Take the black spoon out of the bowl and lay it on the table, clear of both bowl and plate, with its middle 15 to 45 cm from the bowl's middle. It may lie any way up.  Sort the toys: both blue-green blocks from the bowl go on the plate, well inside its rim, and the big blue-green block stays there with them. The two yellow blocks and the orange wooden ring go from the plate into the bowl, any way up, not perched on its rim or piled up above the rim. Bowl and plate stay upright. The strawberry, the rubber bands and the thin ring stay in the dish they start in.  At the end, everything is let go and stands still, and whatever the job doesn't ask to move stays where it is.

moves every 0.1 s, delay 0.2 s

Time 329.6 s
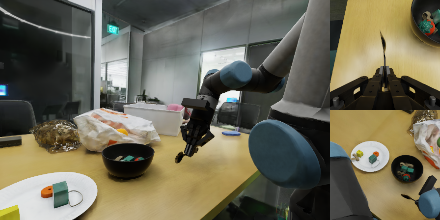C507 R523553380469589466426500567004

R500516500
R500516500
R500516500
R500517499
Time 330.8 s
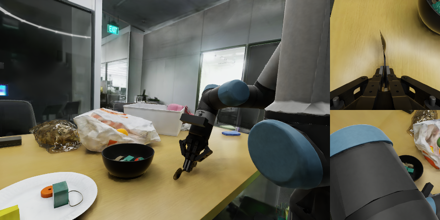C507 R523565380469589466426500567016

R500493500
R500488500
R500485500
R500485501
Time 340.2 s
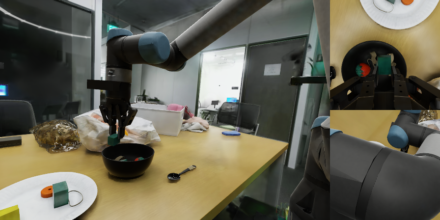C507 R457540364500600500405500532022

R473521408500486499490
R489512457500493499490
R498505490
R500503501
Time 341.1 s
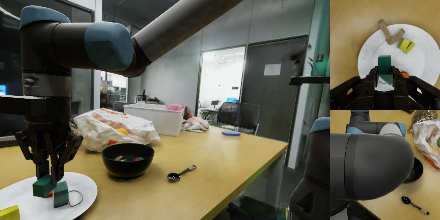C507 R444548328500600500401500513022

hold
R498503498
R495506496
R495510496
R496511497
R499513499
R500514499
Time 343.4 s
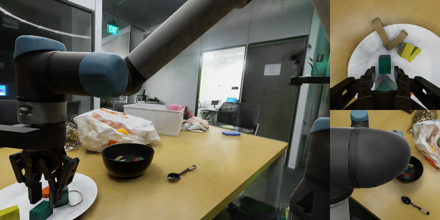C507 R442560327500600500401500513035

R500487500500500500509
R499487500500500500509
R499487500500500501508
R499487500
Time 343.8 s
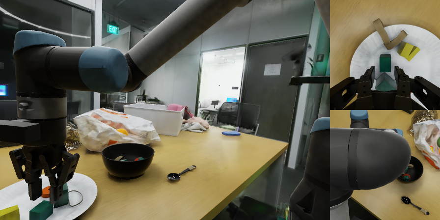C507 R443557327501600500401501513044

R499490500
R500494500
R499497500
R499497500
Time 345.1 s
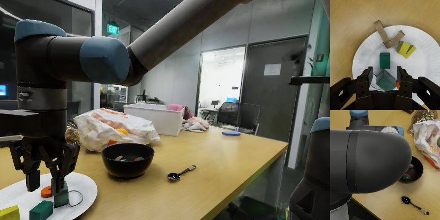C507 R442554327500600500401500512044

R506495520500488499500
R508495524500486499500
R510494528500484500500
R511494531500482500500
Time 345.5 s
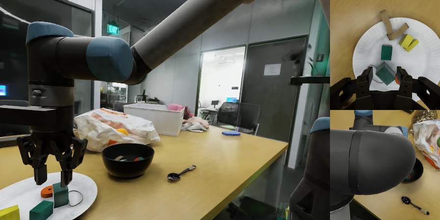C507 R444552334500600500400500499044

R513493533500480500500
R514493535500479500500
R516493536500479500500
R516493536500478500500
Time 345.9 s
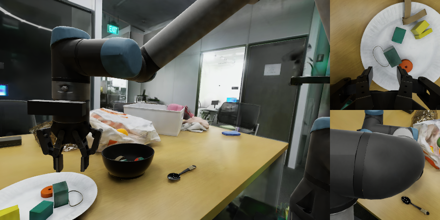C507 R448550346500600500403500475044

R518493535500478500500
R519493534500477500500
R520493533500478500500
R519494531500479499500
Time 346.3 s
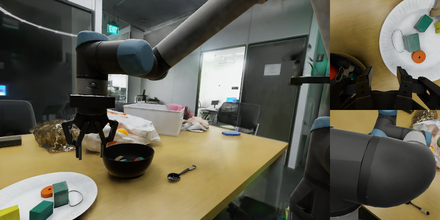C507 R455547360500600500416500446044

R519495529500480499500
R518495527500481499500
R518496524500482500500
R517496521500484500500
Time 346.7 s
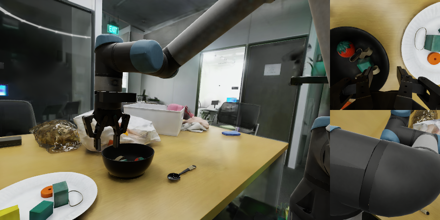C507 R461545369500600500430500429044

R515497517500486500500
R512497514500489500500
R509499510500492500500
R506500506500496500500
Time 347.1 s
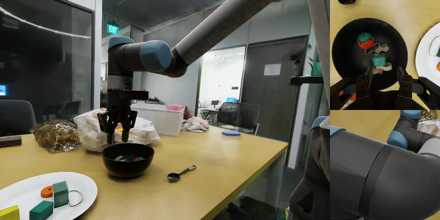C507 R466543377500600500445500416044

R503501502
R501500500
hold
hold
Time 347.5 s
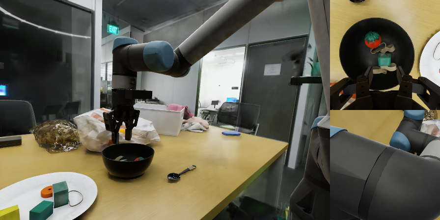C507 R467543378500600500447500415044

hold
R500506500
R500512500
R501517500500502500500
R501517500
R501517500500502499500
R500518500500502499500
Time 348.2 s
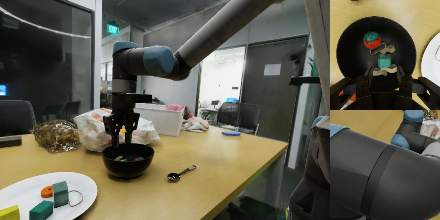C507 R467547378499600500446500416044

R501519500
R501519499500502500500
R501518499500502500500
R501518499
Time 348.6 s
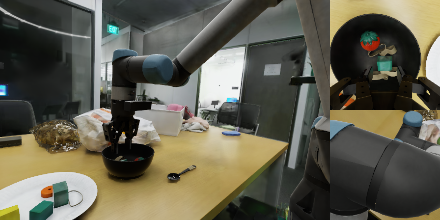C507 R467553378499600501444500417044

R501518500499502499500
R501519500
R500516500
R500513499
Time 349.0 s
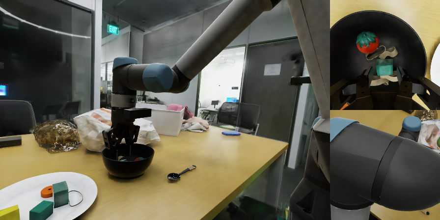C507 R467558378500600500442500418044

R500509499
R501508499
R501506499
R501505499
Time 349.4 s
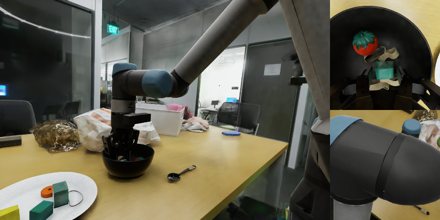C507 R467561378500600500442500418044

R500504499
R500504499
R500503499
hold
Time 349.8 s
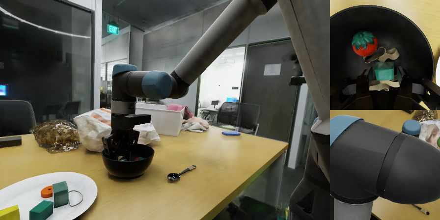C507 R467562378500600500442500418044

R500501500500501500485
R500500500500501500485
R500500500500500500486
hold
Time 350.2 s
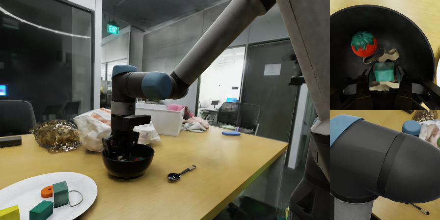C507 R467562378500600500442500419033

R500500500500500500467
R500499500500501500467
R500496500500500500467
R500493500
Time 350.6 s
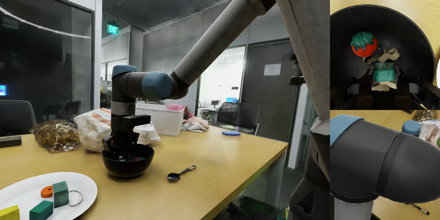C507 R467562378500600500442500419033

R500488500
R499484501
R499482501
R499482501
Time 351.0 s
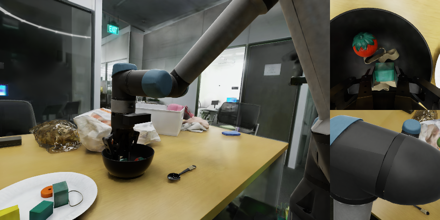C507 R468560378501600500442500419033

R499482501
R499482501
R498481501
R499482501
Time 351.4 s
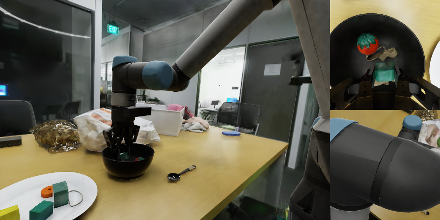C507 R468554378501600499442500419033

R498481501
R499482501
R499481501
R499482501
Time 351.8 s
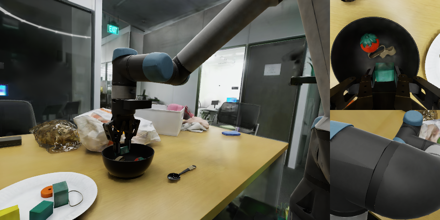C507 R468548378501600499442500419033

R499481502
R499482502
R499487501
R499493501
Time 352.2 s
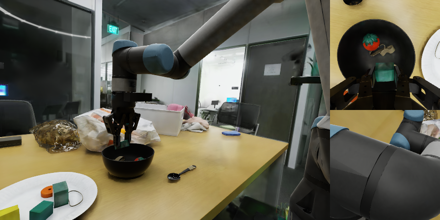C507 R468543378501600499442500419033

R499496501
R499496501
R499496501
R499498501
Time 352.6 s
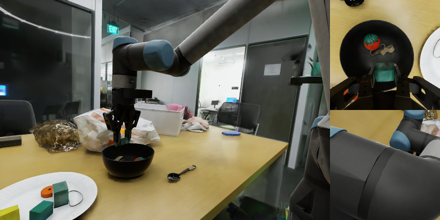C507 R468542378500600500442500419032

hold
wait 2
R489500494500496500490
R461503476500485500490
R426508449500470500490
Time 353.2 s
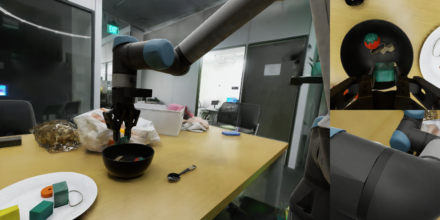C507 R465541377500600500445500417032

R403516420500458500490
R403522401500455499490
R419524400500460499490
R448520425500472499490
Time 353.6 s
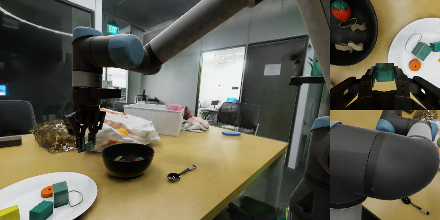C507 R436545353499600500484500401032

R478512463500487500490
R496507490500496499490
R501504499
R501503499
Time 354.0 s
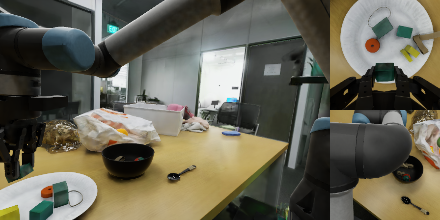C507 R423549335499600500507500400032

R501503499
R501504499
R501503500
hold
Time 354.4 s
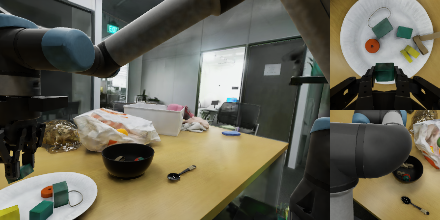C507 R423550335500600500508500400032

hold
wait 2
R501505500
R501510500
R501513500
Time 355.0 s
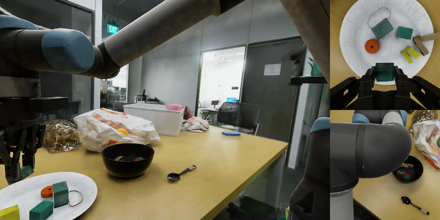C507 R424551334500600500508500400032

R501514500
R501514500
R501514500
R500514500
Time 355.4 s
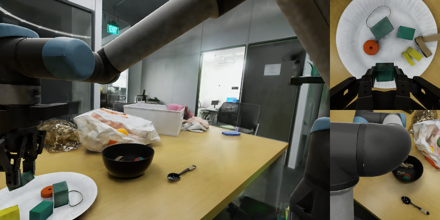C507 R424555334500600500508500400032

R500514500
R500512500
R501510500
R501508500
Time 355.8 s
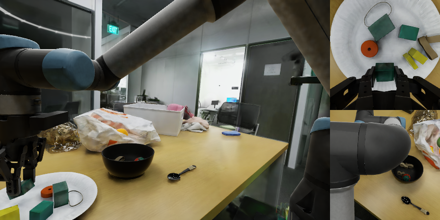C507 R424560334500600500508500400032

R501506500
R500503500
R501502500
R501501500500500500514
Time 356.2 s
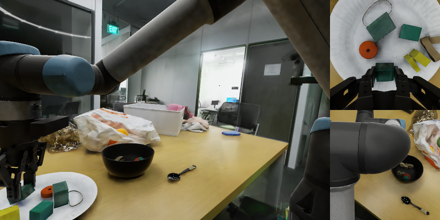C507 R424561334500600500508500400032

R500500500500500500514
R500499501500500500514
R500498501500500500509
R500493500
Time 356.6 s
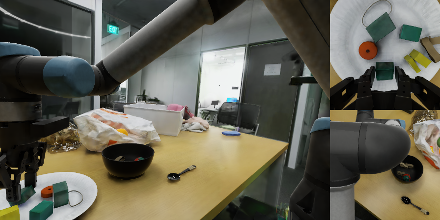C507 R424562334500600500508500400046

R500487500
R502484502500501501500
R503485505500502501500
R505486507500503501500
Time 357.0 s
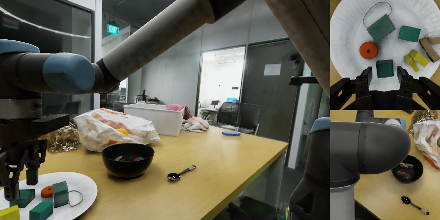C507 R425559335501600500508500400046

R505486507
R506486506500503500500
R506486506
R506487506500503500500
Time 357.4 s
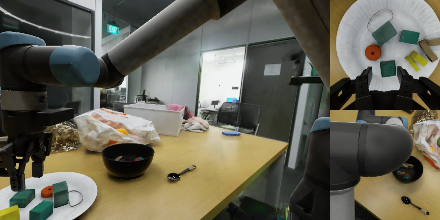C507 R427555337501600500505500400046

R506487507
R504491505
R502494503
R500496500
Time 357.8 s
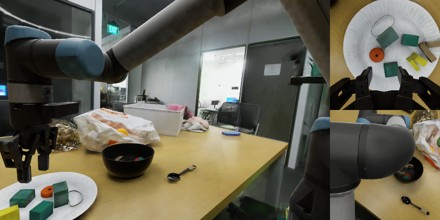C507 R428552339501600500503500400046

R500497500
R500497500
hold
hold
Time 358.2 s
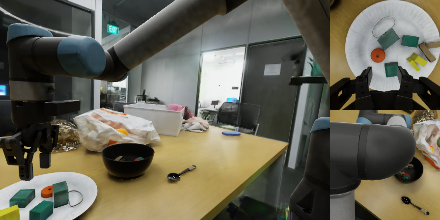C507 R428552339501600500503500400046

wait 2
R503501503
R506503507
R508505509
R508506508
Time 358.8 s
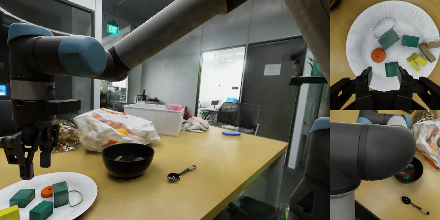C507 R430552340501600500502500400046

R507508507
R506510506
R504512504
R503513503
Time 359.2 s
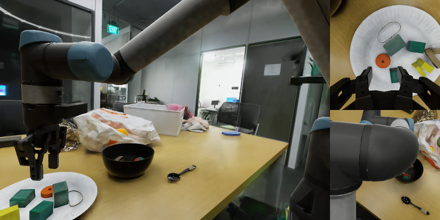C507 R432554343500600500502500400046

R502516501
R501519501
R501521500
R501521499
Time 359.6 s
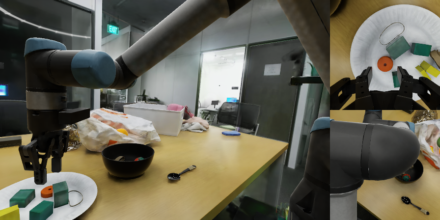C507 R432558343500600500502500400046

R502517499
R501515499
R501511499
R501510499
